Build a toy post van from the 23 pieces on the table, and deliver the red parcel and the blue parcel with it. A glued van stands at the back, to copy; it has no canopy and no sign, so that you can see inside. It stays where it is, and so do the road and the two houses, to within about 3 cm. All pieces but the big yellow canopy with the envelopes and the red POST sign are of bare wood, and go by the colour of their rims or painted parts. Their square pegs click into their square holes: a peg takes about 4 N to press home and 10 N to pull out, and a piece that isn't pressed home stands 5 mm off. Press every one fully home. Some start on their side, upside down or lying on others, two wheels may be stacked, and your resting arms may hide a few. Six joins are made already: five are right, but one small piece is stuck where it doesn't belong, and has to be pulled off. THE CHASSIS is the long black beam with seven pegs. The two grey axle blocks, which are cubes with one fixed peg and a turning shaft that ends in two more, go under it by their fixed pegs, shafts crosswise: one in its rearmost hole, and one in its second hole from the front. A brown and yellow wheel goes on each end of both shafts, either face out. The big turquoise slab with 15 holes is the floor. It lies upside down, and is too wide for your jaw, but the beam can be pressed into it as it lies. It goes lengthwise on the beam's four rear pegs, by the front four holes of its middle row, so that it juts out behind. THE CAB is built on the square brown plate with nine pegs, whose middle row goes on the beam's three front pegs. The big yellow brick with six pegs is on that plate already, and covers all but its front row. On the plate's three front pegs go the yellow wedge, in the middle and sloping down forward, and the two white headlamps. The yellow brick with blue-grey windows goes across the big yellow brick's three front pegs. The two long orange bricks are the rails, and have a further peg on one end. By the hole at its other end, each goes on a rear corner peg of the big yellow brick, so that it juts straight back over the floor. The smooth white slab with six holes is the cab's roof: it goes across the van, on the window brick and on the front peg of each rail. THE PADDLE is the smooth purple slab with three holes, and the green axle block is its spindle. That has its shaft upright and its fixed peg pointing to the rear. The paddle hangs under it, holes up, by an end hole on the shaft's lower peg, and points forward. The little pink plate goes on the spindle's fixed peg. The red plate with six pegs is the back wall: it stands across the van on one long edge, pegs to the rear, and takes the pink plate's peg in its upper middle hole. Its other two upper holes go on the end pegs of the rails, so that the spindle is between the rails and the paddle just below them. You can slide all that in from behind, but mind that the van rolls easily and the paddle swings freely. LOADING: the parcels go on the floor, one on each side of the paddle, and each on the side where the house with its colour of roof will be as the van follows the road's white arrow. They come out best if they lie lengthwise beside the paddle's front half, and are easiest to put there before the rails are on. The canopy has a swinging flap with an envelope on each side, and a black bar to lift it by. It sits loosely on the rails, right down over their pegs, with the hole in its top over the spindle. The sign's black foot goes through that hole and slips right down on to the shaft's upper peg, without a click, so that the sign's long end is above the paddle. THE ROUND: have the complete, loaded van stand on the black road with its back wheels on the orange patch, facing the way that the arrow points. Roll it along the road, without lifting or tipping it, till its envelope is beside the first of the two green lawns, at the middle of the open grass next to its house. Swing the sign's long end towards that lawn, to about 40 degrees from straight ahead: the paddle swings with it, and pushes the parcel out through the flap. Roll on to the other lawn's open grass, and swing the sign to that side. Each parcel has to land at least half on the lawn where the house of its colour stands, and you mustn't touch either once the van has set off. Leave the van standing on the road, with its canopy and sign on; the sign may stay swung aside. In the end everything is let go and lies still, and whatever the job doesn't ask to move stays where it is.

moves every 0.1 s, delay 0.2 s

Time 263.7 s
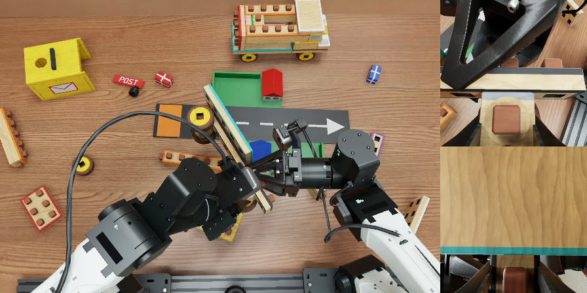C570 R507662295400508503508600495031 L508664286569566530547491412031

hold
hold
hold
L500499499500501500528
L500499499500501500528
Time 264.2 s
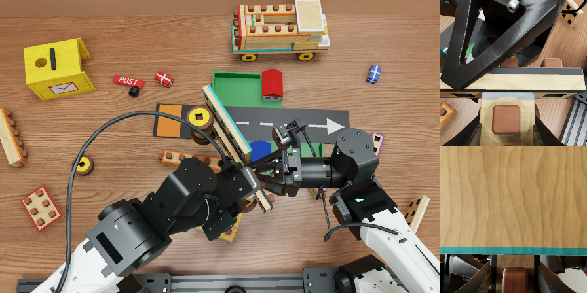C570 R507662295400508502508600495031 L508664286569566530548491413031

L500502499500500501517
L498507500
L497507501
L497507501
L496505501
L495504501
L492499499
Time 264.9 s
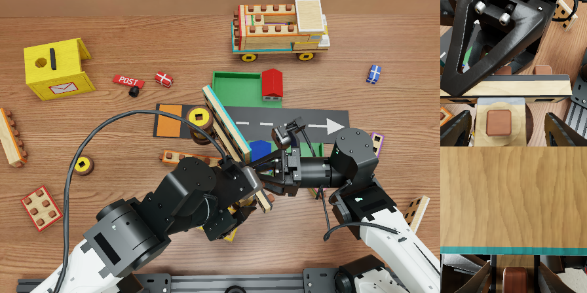C570 R507663296400508502508599494031 L508662285570565529546490412057

L490494498
L482482494
L475471493
L477468493503500497500
L474479498499496500500
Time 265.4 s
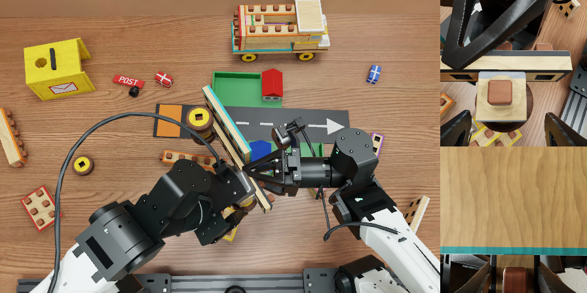C570 R507663295400508502508599494031 L502661283567569529548490413057

L469493502493491504500
R489508504501501499490 L466503508491489506506
R477516509502500499490 L467505512492489505506
R470525513501500498490 L469506512494492504500
R469533518497502496490 L470509512494493504507
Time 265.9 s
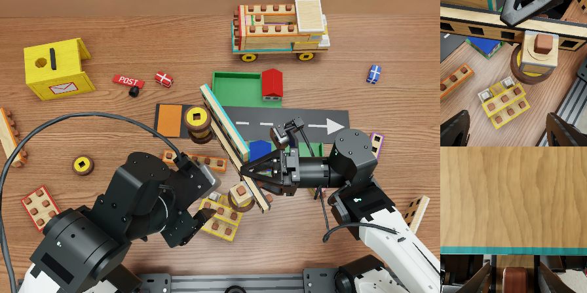C570 R504662295400507500507600501031 L486658284557575533562487422062

R468532519498503496490 L470511513494495504507
R468528520499504497490 L470511513494495504500
R467525521501503497490 L470513514495496504506
R466523522502503498490 L470513515495497504506
R467522522503503498490 L470514514495497504500
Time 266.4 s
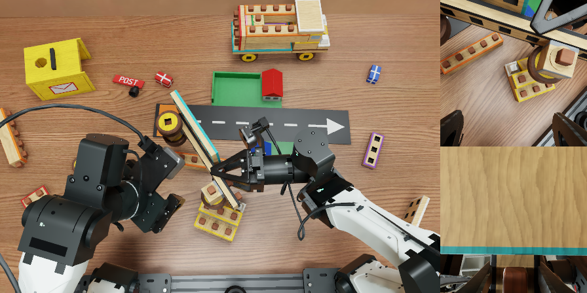C570 R490674299401510497510599500031 L471664290545583532574485435072

R467524521503503498490 L470516515495497504507
R466524521504503498490 L469517516496497504507
R466524521505502498490 L469518514495497504500
R466525520505502498490 L469522514494496504500
R466525520506502498490 L468524514494495504500
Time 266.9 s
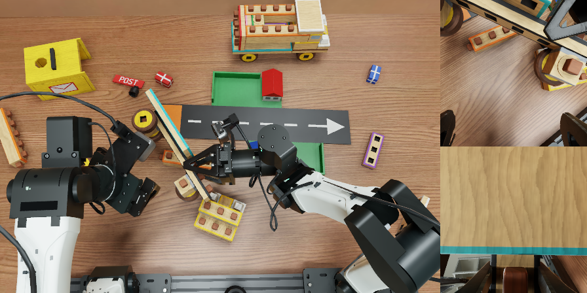C570 R476683305401512497512599502031 L457671297536589528582484444081

R467525519506502498490 L467525514494495505500
R478518515505502498490 L466528514493494506500
R490510510504502499490 L465530513492494506500
R497504508504502499490 L465531512491493506500
R498503507503502500490 L466532511491493506500
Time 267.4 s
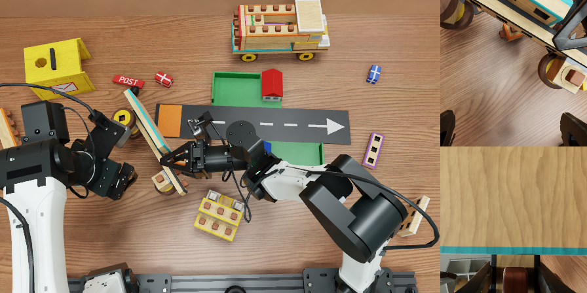C570 R466691309401515497514599505031 L444679304529592525587485453081

R498503506503501500490 L466533511491492506500
R498504506 L467532510491492506500
R499504505 L467533510490492506500
R500503503 L467534510490491507500
R500502502 L466532511491490507500
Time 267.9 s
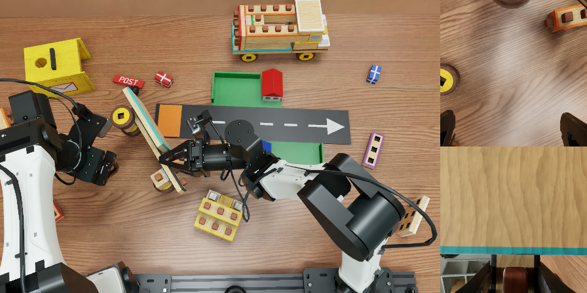C570 R465691311401515498514599508031 L431690310520596518592487463081

R500501502 L467532511492489508500
L467531512492488508500
L470529511492488507500
L476521508494490506500
L480518506495491506500
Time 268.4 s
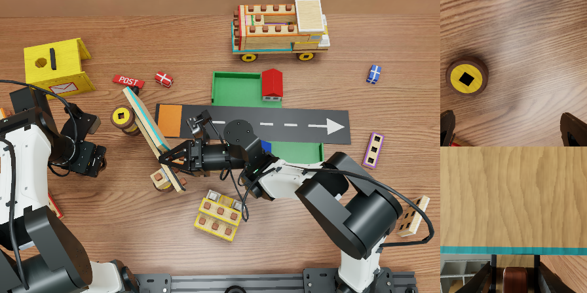C570 R465692311401515498515599508031 L420704315511599509596491474081

L482516506496491506500
L484516506495491505500
L486515504495492504500
L487513504497493504500
L488511504498494504500
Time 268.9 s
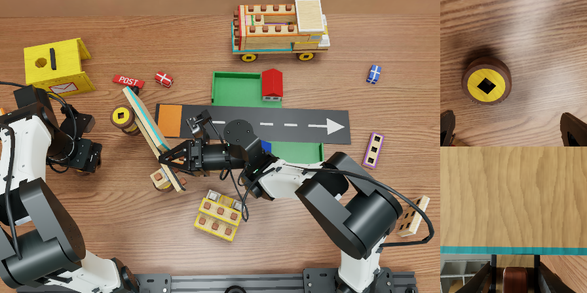C570 R465691311401515498515599508031 L416710317506600503598495482081

L489510503497494504500
L489511503497494503500
L489511504497494503500
L490509504498495503500
L492506503499496503500
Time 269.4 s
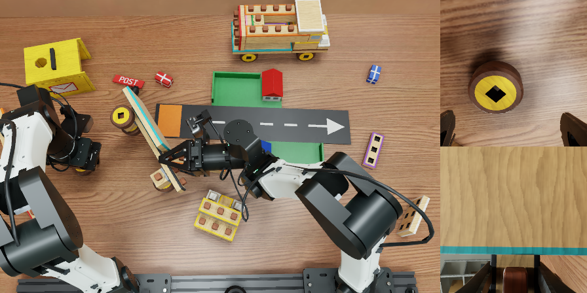C570 R465691311401515498515599508031 L414714318503600500599497486081

L493504502500496502500
L494503502500497502500
L494503501499497502500
L495503501499497502500
L495503501
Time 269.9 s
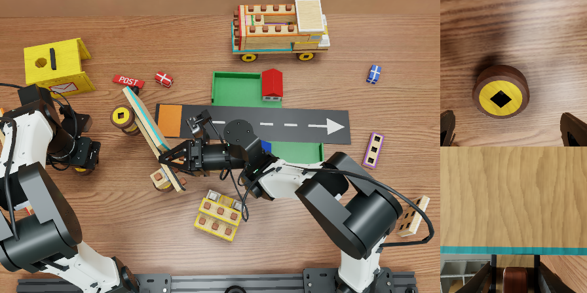C570 R465691311401515498515599508031 L413715318502600500599498488081

L497502501
L498501501
hold
hold
hold
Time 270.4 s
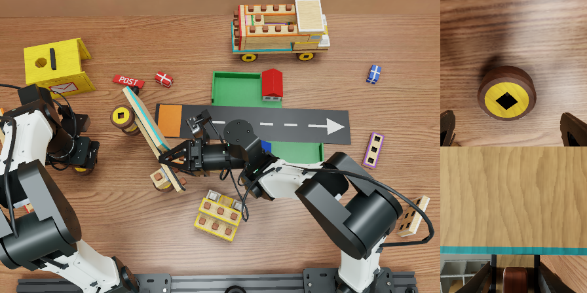C570 R465691311401515498515599508031 L412716319501600499600499490081

hold
L500507500
L499512499501500500500
L500513496
L503515491
L506517488497501497500
L507518488496501497500
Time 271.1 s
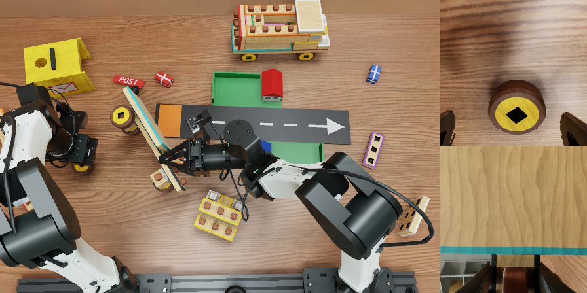C570 R465691311401515498515599508031 L410717322499600504600502491081

L507517488496501497500
L506514489496502498500
L506514489497502498500
L505514490497501498500
L506514490496501498500
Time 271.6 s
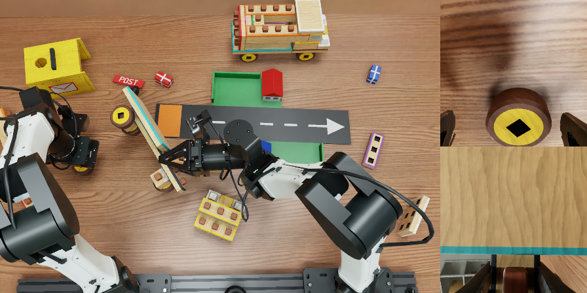C570 R465691311401515498515599508031 L409721322499600504600502491081

L506512489496501498500
L506509489497502498500
L506508489497502498500
L507507489497502498500
L506507489497501498500
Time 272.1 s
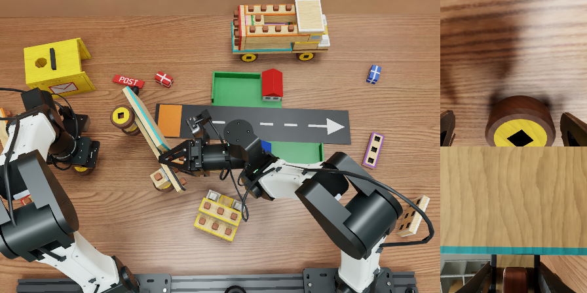C570 R465691311401515498515599508031 L409722322499600503600502491081

L505505492497501498500
L503502496
L502501498
L502501498
L502501498
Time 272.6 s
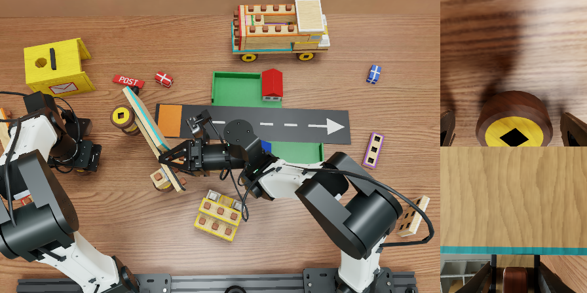C570 R465691311401515498515599508031 L410724320500600501600500490081

L502501499
L501501499
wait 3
L504500498
L506501496499500499500
L506500497
L503498500500499499460
L502497501500499499460
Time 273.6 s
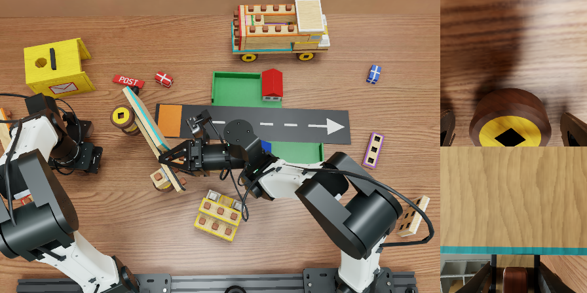C570 R465691311401515498515599508031 L411725318500600499600500490071

L502497501500499499476
L501497503501499500487
L501497503501499500487
L501497503501499500487
L501498502
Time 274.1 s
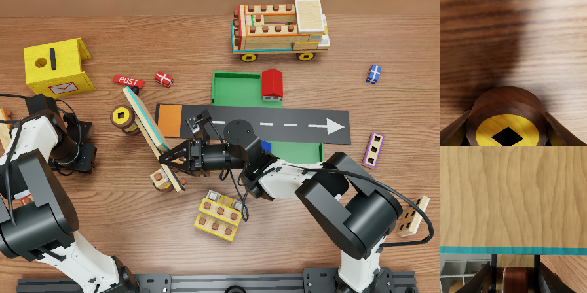C570 R465691311401515498515599508031 L411725318501600499600499490051

L501498503
L501498502
L501498502
L501498502
L500498502
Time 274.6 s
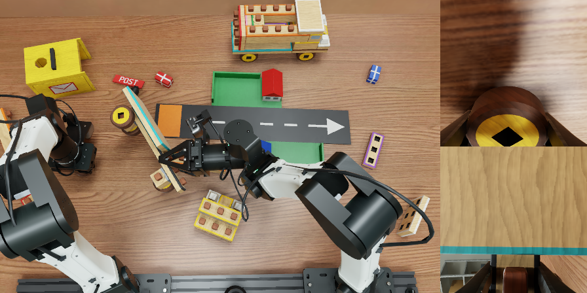C570 R465691311401515498515599508031 L411725318501600499600499492051

L500498502
L500498502
L500498502
L500498502
L500498502
L499498502
L499498502
L498498501
L498498501
L498491503
L497485504
L500475504
L503468504503501500490
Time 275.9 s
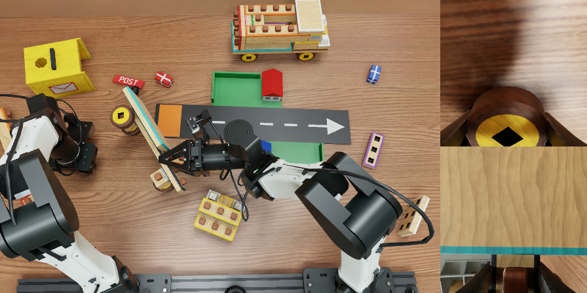C570 R465691311401515498515599508031 L412723317502600497600498491051

L513456500504501499490
L520448497505501498490
L529445493506501498490
L534447492506500498490
L539452488505500498490
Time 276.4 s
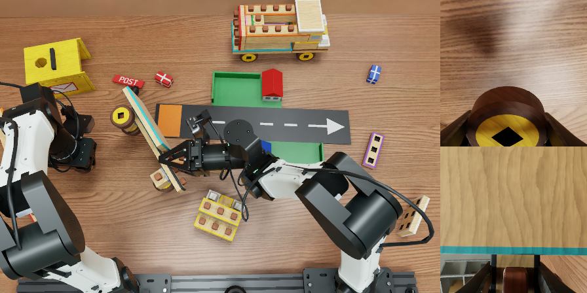C570 R465691311401515498515599508031 L419705314505600499599495488051

L541455486504499497490
L544459484504498497490
L546461484505498497490
L543469486504497497490
L538476488504496497490
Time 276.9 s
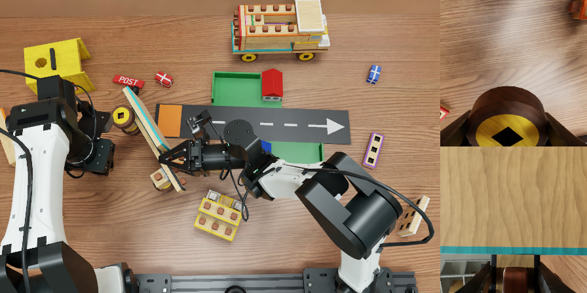C570 R465691311401515498515599508031 L438686306508600502598492482051

L532482490502496497490
L523488492501496498490
L520493495501496498490
L518496495501496498490
L518498495501497498490
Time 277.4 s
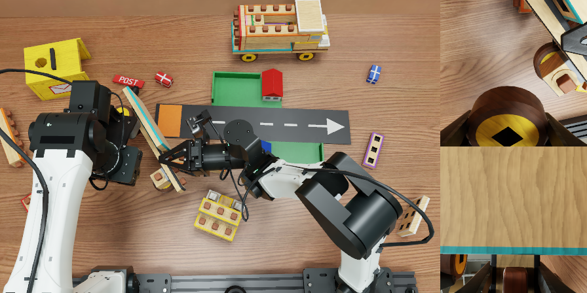C570 R465691311401515498515599508031 L452678301512599506598490481051

L515500494500497498490
L512502495499497499490
L509504495498497499490
L507505495498498499490
L507506494
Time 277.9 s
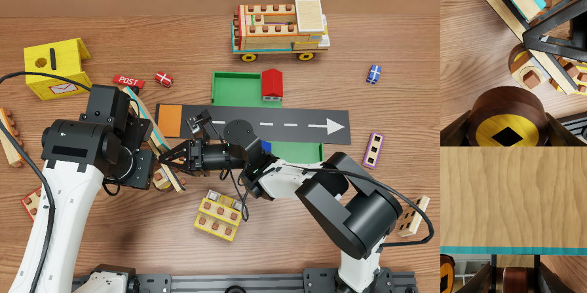C570 R465691311401515498515599508031 L458676299514599509597488481051

L507506494
L507507494
L504508495497498500490
L501508496497498501490
L499509497497498501490
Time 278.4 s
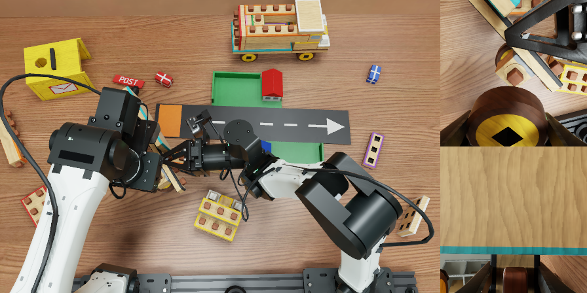C570 R465691311401515498515599508031 L462675298516598510597486481051

L498509498497499501490
L498509498497499501490
L498509498
L498507499
L499504500
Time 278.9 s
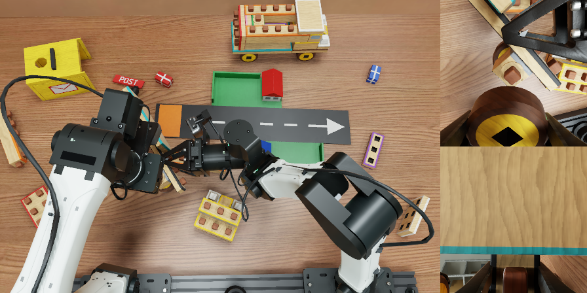C570 R465691311401515498515599508031 L462676297516598508597486482051

L499503501
L499502502
L499502501
hold
hold
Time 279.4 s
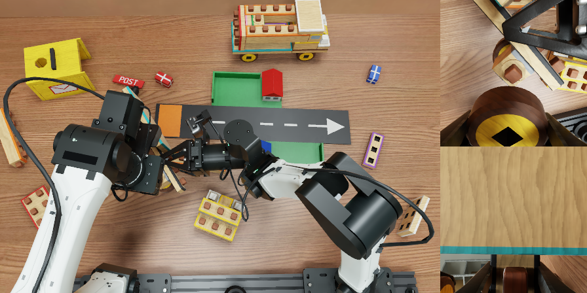C570 R465691311401515498515599508031 L462677297515599508597486482051

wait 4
L501505504
L502508506
L502510505
L502509504
L503508503
L502505502
L502505501
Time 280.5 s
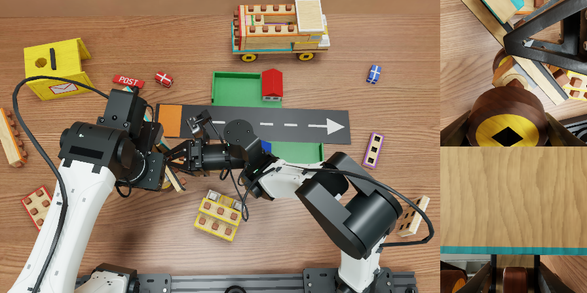C570 R465691311401515498515599508031 L462680299515599508598486483051

L503505503
L503507503
L502505501
L501502500
hold
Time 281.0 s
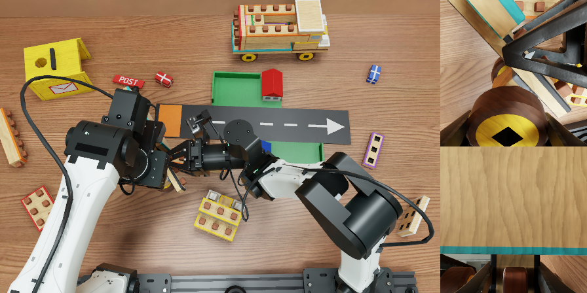C570 R465691311401515498515599508031 L463683301515599507598486483051

hold
L503500499501502501490
L505501498501503501490
L504502498
L502502498
hold
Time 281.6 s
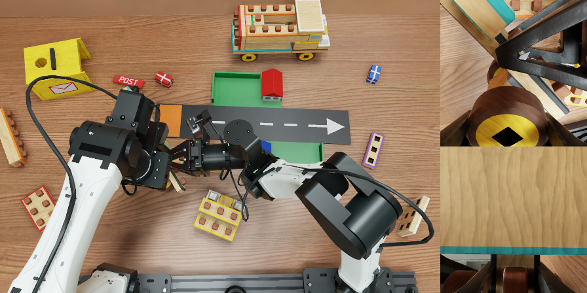C570 R465691311401515498515599508031 L464684300515599507597486481051

L500501499
hold
L500500500
L500500500
hold
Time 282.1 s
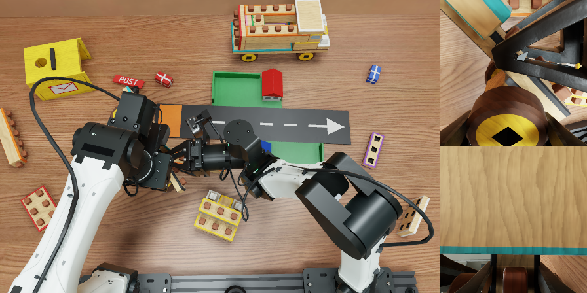C570 R465691311401515498515599508031 L465684300515599507597486481051

L500501499
L501501499
R500497500 L501502499
R499495500501500501490 L501502498
R499495500 L500501498
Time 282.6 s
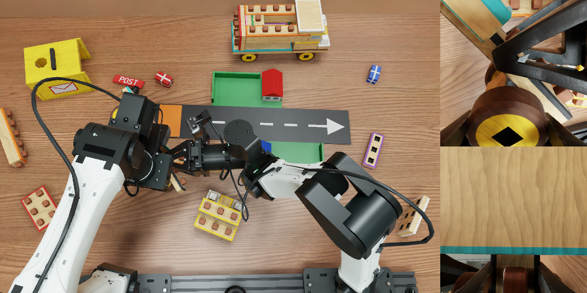C570 R465691311401515498514599508031 L465685300515599507597487481051

R500495500
R500495501
R500495501
R500495500
R500495500
R500496501
R500496501
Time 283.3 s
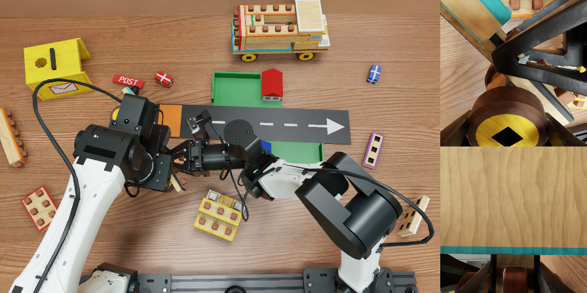C570 R465691311401515498514599508031 L465686300515599508597487481051

R500496501
R500496501
R500496501
R500497501
R500497501
R500497501
R500497500
R500497500
R500497500
R500497500
R500497500
R500497500
R500497500
R499493500501500501490 L500505499498499500490
R498488500502499503490 L501510499497498501490
R497481500503499504490 L500512497496498501490
R496475500504498506490 L500512496495498501490
R496475500504498506490 L499511496495499501490
R496476500503499506490 L499509497496499501490
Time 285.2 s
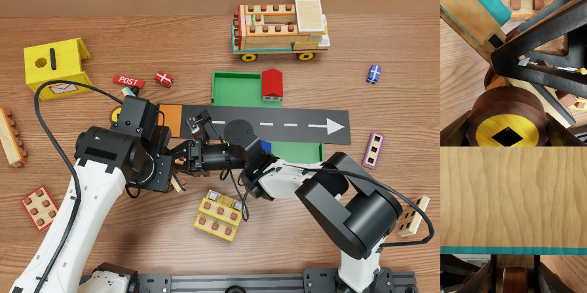C570 R465691310401514497514599509031 L465687300515599508597487482051

R496476501504499506490 L500509497496499501490
R497482501502500504490 L500507498497499501490
R498487501502500503490 L500506498497499501490
R499490502501500502490 L500506498
R499490501 L500505499
R499493501500500501490 L500505499
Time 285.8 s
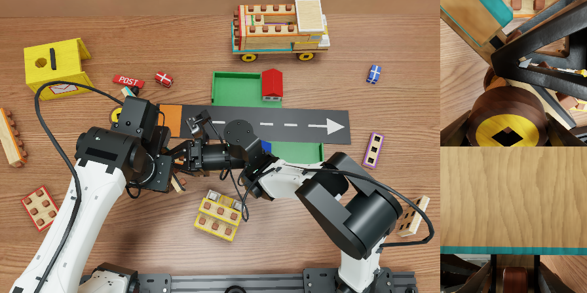C570 R465691311401514497514599509031 L465687300514599508598487483051

R500496501 L500504500498500500490
R500499501500501500490 L500503501
R501502500499501499490 L500502501499500500490
R501504500 L500501501
R501503501 L500502501
R501503500 L500502501
R501503500 L500502501
R501503500 L500502501
R501503500
R501503500
R501503500
R501503500
R501502500
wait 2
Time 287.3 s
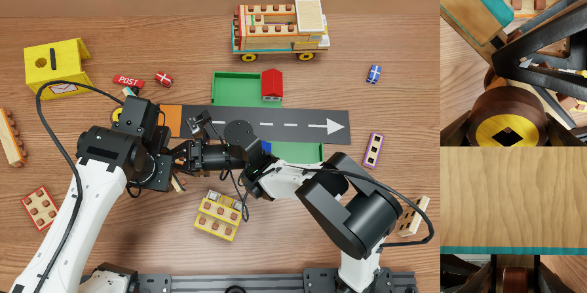C570 R465691311401515498515599508031 L465687300514599507598487483051

hold
R502503511505496496490 L500499501501500500527
R504505523511492492490 L500499501501500500527
R507503532519488491490 L500496501501500500518
R509497534526484494490 L500493502
